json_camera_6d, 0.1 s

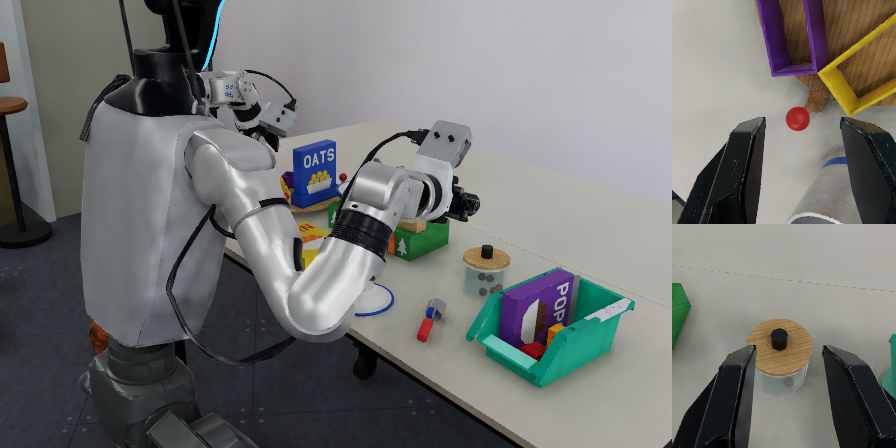R 167 -29 956, 59 7 80, 76 27 -59, 30. L -128 -137 1416, 32 66 68, -40 74 -53, 34. Camera 526, 0 -92 -40
{"right": {"position": [0.167, -0.029, 0.956], "rotation": [0.259, -0.959, -0.113, 0.762, 0.275, -0.586], "gripper": 0.030}, "left": {"position": [-0.128, -0.137, 1.416], "rotation": [0.858, 0.106, -0.503, -0.404, 0.744, -0.532], "gripper": 0.034}}

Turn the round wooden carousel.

{"right": {"position": [0.167, -0.029, 0.956], "rotation": [0.258, -0.959, -0.114, 0.763, 0.275, -0.586], "gripper": 0.030}, "left": {"position": [-0.139, -0.132, 1.436], "rotation": [0.833, 0.255, -0.492, -0.513, 0.690, -0.511], "gripper": 0.035}}
